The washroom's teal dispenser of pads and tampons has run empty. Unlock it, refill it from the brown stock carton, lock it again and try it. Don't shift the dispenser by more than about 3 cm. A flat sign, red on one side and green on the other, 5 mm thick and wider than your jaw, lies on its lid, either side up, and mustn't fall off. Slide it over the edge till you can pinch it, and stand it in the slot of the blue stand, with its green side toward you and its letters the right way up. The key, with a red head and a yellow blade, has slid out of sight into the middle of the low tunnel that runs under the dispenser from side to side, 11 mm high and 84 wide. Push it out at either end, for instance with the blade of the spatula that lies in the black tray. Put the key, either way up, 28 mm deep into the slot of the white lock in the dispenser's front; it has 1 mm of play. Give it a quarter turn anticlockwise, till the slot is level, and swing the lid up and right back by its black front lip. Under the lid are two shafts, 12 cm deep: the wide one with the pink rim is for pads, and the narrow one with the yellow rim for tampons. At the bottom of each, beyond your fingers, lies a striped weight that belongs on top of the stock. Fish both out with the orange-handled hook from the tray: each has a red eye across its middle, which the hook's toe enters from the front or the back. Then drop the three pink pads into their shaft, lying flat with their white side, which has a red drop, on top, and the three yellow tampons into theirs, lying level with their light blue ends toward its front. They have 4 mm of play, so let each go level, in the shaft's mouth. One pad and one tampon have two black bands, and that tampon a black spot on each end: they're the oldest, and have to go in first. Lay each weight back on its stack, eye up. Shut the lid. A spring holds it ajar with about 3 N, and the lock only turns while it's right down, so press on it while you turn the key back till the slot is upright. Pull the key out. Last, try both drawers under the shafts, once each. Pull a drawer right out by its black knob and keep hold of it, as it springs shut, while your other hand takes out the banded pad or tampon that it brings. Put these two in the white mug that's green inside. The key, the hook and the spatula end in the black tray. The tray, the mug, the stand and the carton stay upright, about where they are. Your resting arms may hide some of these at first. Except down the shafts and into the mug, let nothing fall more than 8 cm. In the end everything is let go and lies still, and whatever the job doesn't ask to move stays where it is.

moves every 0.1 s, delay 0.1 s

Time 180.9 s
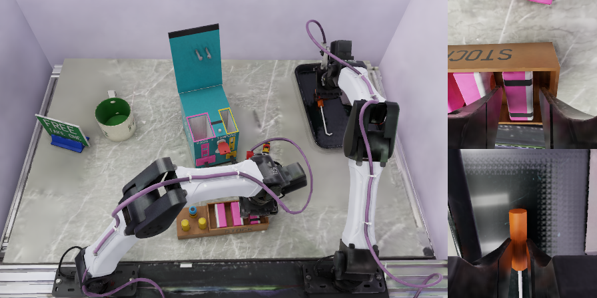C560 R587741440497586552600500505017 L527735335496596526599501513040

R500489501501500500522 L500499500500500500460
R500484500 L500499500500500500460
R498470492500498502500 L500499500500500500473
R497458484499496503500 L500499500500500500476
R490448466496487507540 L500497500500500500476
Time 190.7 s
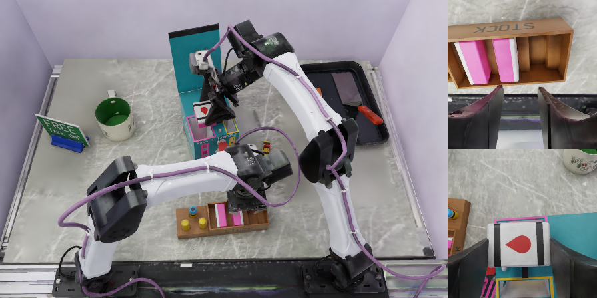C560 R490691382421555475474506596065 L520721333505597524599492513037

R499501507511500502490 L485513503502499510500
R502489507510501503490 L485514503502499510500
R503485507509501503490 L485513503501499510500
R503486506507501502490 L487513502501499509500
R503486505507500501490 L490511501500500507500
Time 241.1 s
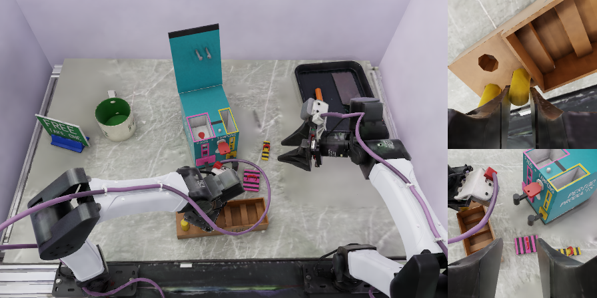C560 R536686355407531521521499598040 L493731326509597524592501462019

R484492491503493505500 L502492503501500500482
R495492497502498503500 L501487502
R498494497 L501481502
R498495497 L500473501
R498495497 L500466500501501499490
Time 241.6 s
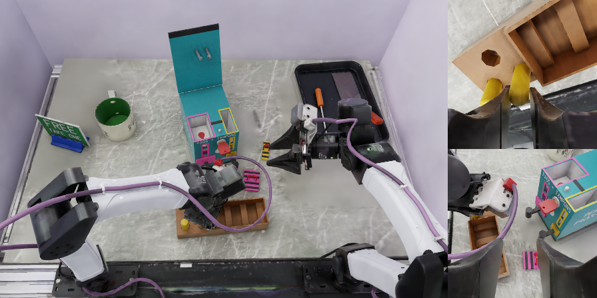C560 R531685353405527514514498599040 L493728327508597523592502462019

R498495497 L501456499500500497490
R498496497 L502447498498499495490
R499496497 L510441500491491484490
R499497498 L517439503484483473490
L523440514477474460490
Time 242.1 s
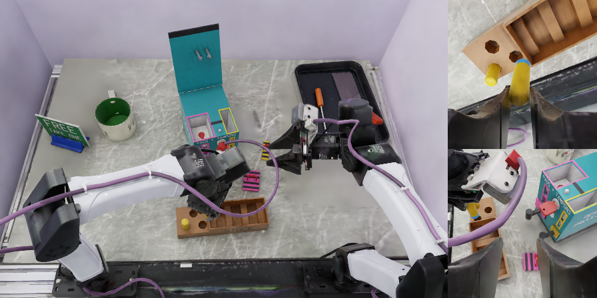C560 R531684352404526514514497599040 L497712329515597521593493465019

L529439521473468450490
L536437530472468442490
L544433535473470436490
L544439537473477434490
L542442540474483433490
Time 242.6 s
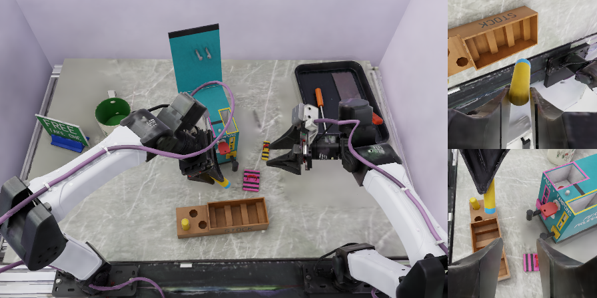C560 R530684352404525514513497599040 L504694344560579514578439514019

L533458533478488445490
L525471526482492457490
L517482512488498473490
L510490504492500484490
L505490499496501490490
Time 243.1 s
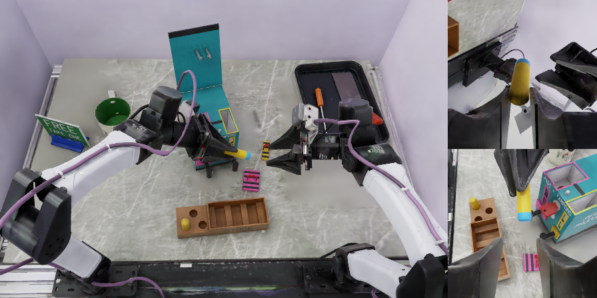C560 R530684352404525514513497599040 L511689356588545514535418545019

L503491496499502493490
L502495495499502495490
L501496495499502496490
L501497495499502496490
L501497495500503496490
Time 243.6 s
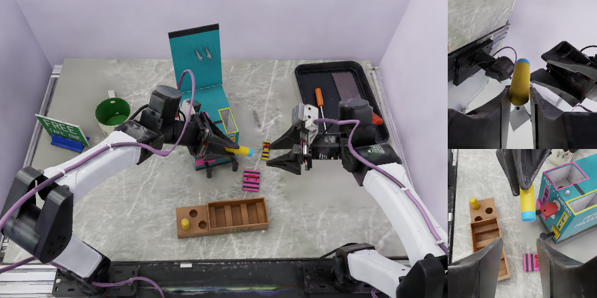C560 R530684352404525514513497599040 L512687356590542514531417547019

L501497495500502497490
L501496497501502497490
L500497499
L500498499
hold
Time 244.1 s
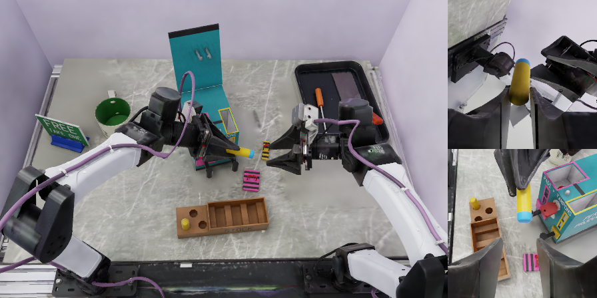C560 R530684352404525514513497599040 L513686355592538512529416546019

hold
hold
R496499504502500500500
R492498509503501501500
R484501513504501501500
R479503516503502502500
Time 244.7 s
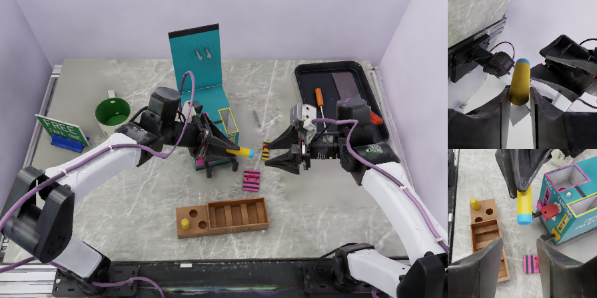C560 R529683352404525512512496599040 L513686355592538512529416546019

R477508514501503501500
R479512512499504500500
R484511509499505499500
R488509508499504499500
R495507507499505499500
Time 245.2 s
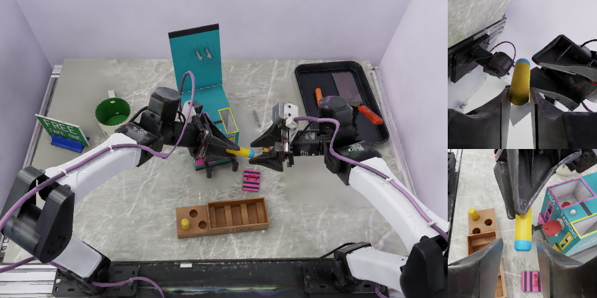C560 R520685354403523509508496600040 L513686355592538512529416546019

R499507506499504499500
R501506505500505499500
R501506504500504499500
R501507504500504499500
R502506504500504499500
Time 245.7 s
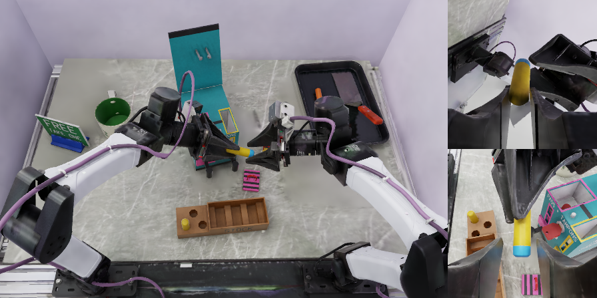C560 R519685354403523509509497600040 L513686355592538512529416546019

R502506504500504499500
R502506504500504499500
R502505504500503499500
R501501503
R501499502
